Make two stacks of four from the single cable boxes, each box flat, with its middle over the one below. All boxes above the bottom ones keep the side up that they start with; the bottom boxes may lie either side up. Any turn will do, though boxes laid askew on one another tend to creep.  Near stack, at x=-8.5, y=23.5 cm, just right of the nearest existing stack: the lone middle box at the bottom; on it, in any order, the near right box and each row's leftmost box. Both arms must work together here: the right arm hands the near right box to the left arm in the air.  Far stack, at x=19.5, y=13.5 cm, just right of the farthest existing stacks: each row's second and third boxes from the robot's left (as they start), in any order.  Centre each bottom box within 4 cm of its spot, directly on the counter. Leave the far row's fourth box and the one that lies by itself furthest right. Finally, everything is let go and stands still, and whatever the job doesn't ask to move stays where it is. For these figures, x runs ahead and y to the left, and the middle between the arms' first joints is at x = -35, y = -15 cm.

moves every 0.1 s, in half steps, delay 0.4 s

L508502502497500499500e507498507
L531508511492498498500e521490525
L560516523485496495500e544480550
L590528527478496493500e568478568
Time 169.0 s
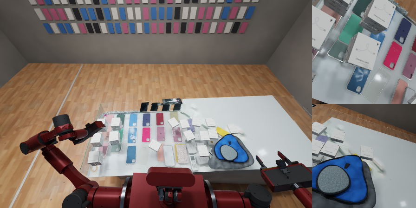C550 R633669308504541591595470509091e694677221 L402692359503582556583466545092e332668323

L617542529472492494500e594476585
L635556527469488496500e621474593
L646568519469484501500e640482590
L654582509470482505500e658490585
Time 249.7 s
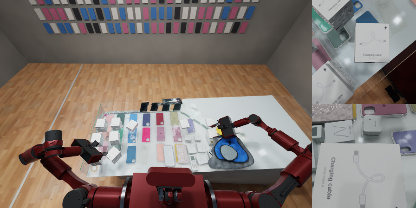C550 R607743379431572505506499600092e690672307 L411704332531586540580500440091e324682315

R500520500
R500516500
R500510500
R500506500500502500469
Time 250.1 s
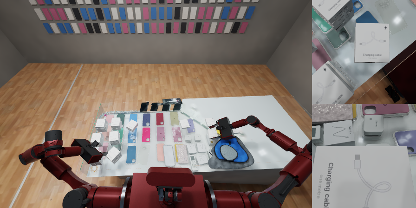C550 R605746379431572505507499600092e689673307 L411704332531586540580500440091e324682315

R500502500500500500469
R500500500500500500484
R500500500500500500484
R502500499500500500484
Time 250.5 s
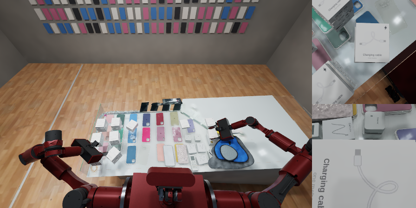C550 R605749379431572505507499600085e689674308 L411704332531586540580500440091e324682315

R499488498
R500476500
R500472500
R500472500
R500472500
R500478500
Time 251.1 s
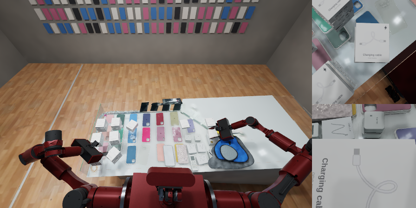C550 R605749379431572505507500600079e689674308 L411704332531586540580500440091e324682315

R500480500
R500474500
R500472500
R500472500
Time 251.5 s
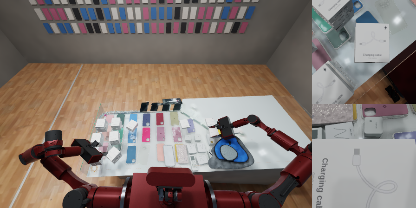C550 R605743379431572505507500600079e690671307 L411704332531586540580500440091e324682315

R500472500
R500480500
R500492500
hold
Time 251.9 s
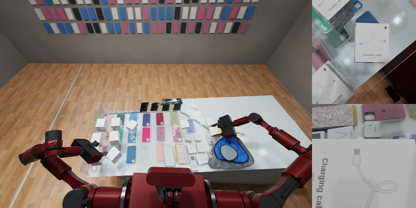C550 R605738378431572505507500600079e690669306 L411704332531586540580500440091e324682315

hold
hold
R497500507e495498508
R488502522499502496490e486496523
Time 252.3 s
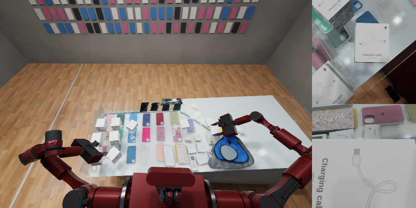C550 R605734378431572505507500600079e689668306 L411704332531586540580500440091e324682315

R474506541499504491490e474494544
R458508561500504488490e458494563
R442510576501506487490e443494578
R420510590503508486490e427494589
R400508596505510485490e410494597
R376506600506510487490e391498600
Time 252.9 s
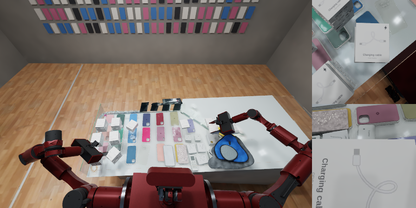C550 R602734385434575506510500600079e685667312 L411704332531586540580500440091e324682315

R357506596505510490486e375502598
R329504590506512491486e356506594
R311502576508514495486e344508580
R291500560507514500490e332512569
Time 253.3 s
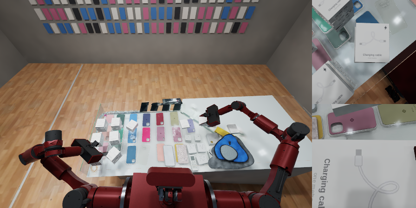C550 R587736402442581512516497599076e672666328 L411704332531586540580500440091e324682315

R281498538507512503490e324516553
R276498515506512506490e324520534
R272498494504510507490e322522516
R274498473502510511490e325522500
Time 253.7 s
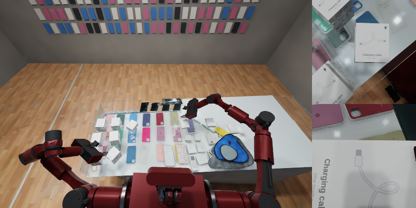C550 R547736423449583523529491595076e637667349 L411704332531586540580500440091e324682315

R290498453500510512490e341520484
R304498437499510513490e353520472
R326498432499508513490e369518464
R346500429498506511490e383518460
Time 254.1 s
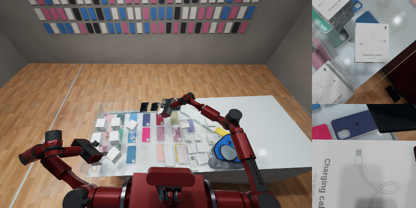C550 R500736427448579531539489591076e601671355 L411704332531586540580500440091e324682315

R370500429497506509490e402514459
R400500439497504509490e425510463
R429500453497502507490e448506472
R461500473e469504482
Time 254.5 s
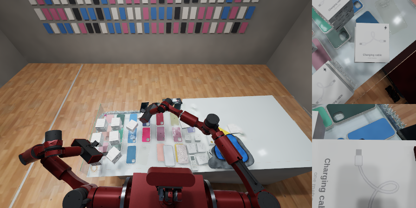C550 R460735414443575535547495588076e571675350 L411704332531586540580500440091e324682315

R485500488e488502493
R496500498
hold
hold
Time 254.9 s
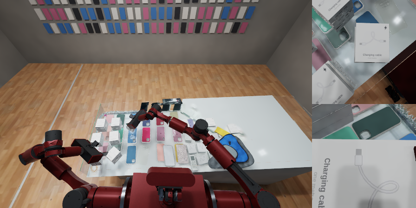C550 R441735403440572535550499587076e556677343 L411704332531586540580500440091e324682315

hold
R501512497
R499524496
R499516498
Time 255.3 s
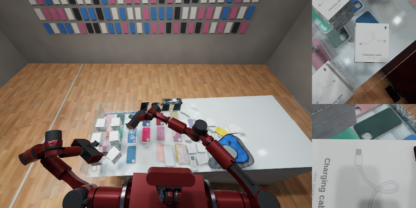C550 R440735403440572535550500586076e555678342 L411704332531586540580500440091e324682315

R500510500
R500512500
R500510500
R500508500
R500504500500502500517
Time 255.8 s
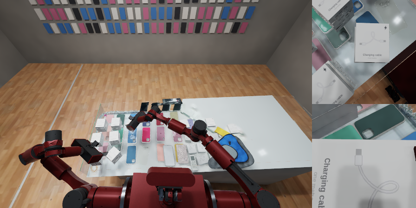C550 R440738402440572535550500586076e555679342 L411704332531586540580500440091e324682315

R500502500500502500517
R500500500500500500508
hold
hold
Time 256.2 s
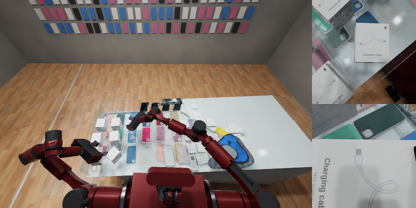C550 R440740402440572535551500586080e555680342 L411704332531586540580500440091e324682315

hold
R501488502
R500476500
R500472500
R500472500
R500472500
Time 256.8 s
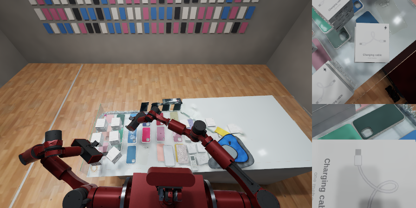C550 R440740402440572536551500586092e555680342 L411704332531586540580500440091e324682315

R500472500
R500472500
R500472500
R500482500
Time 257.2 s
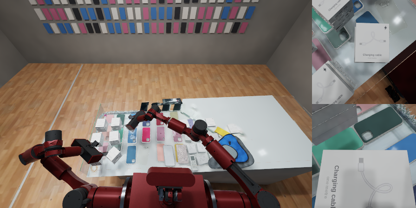C550 R440734402440572535551500586092e555677342 L411704332531586540580500440091e324682315

R501494502
R501500502
hold
hold
